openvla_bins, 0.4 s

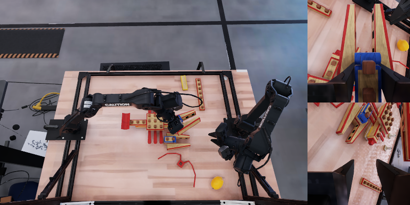R 282 168 875, -62 -8 78, -41 -81 -41, 32. L 108 88 855, 57 45 69, 32 66 -68, 31. Camera 1024, 0 -42 -91

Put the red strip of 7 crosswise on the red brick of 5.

137 119 130 123 135 130 100 119 114 124 136 126 136 0
